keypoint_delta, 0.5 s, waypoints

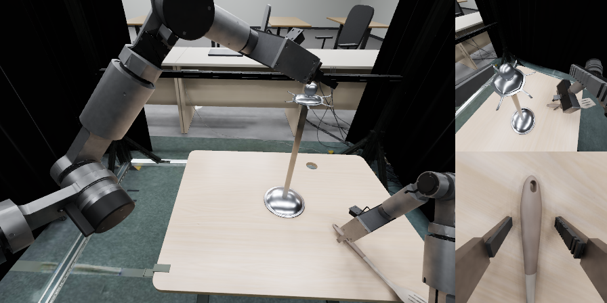R 370 606 372, -11 97 23, 91 0 42, 53. L 180 148 454, 82 43 37, 42 0 -91, 92. Base. Head 0 38. Camera 624, 0 61 80, 100 -1 0

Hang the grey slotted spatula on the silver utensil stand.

R500505500505500502497500498 L500500500500500500500500500 B500500500
